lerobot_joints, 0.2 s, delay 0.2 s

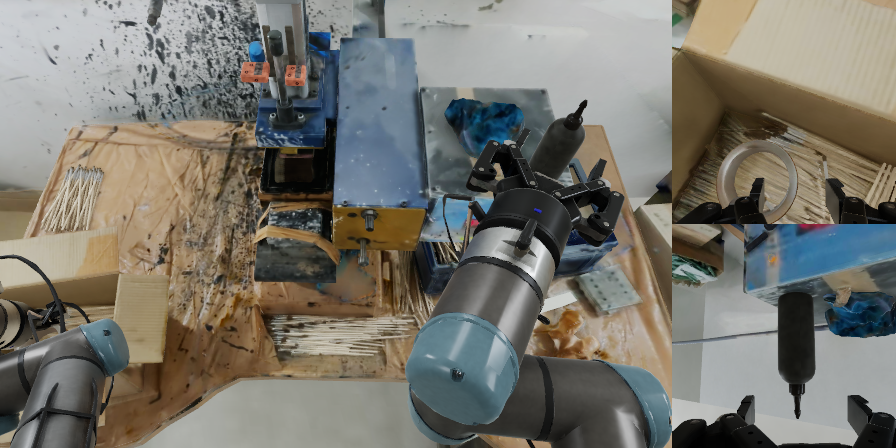R joints 87 -122 123 -170 -116 5, 424 -237 569, 86 -49 -17, 50 87 0, 79. L joints 115 -99 133 -144 -87 -186, 337 553 148, 28 19 -94, 53 -85 -1, 54. Camera 81 -5 975, 51 3 -86, 4 -100 -1
{"right_j1.pos": 86.7, "right_j2.pos": -121.7, "right_j3.pos": 123.1, "right_j4.pos": -170.5, "right_j5.pos": -116.1, "right_j6.pos": 5.1, "right_grip.pos": 91, "left_j1.pos": 115.2, "left_j2.pos": -99.0, "left_j3.pos": 133.1, "left_j4.pos": -143.7, "left_j5.pos": -86.9, "left_j6.pos": -186.0, "left_grip.pos": 61}

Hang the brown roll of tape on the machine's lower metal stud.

{"right_j1.pos": 86.7, "right_j2.pos": -121.7, "right_j3.pos": 123.1, "right_j4.pos": -170.5, "right_j5.pos": -116.1, "right_j6.pos": 5.1, "right_grip.pos": 91, "left_j1.pos": 115.8, "left_j2.pos": -98.7, "left_j3.pos": 133.1, "left_j4.pos": -144.3, "left_j5.pos": -87.2, "left_j6.pos": -187.1, "left_grip.pos": 61}
